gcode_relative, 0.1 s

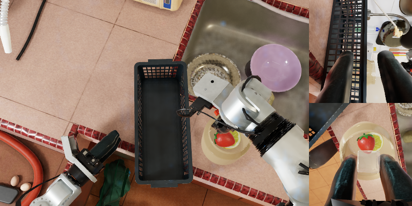R 293 -142 163, 4 4 -100, 76 -65 1, 23. L 275 99 74, 74 -67 -2, 1 -1 100, 28. Camera 76 5 922, 32 1 -95, 2 -100 0

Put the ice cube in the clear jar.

T1 G91 G1 X-1.7 Y-2.8 Z0.1 A-0.3 B0.2 C0.2 S12.1
T2 G91 G1 X0.0 Y0.0 Z0.0 A0.0 B0.0 C0.0 S27.8
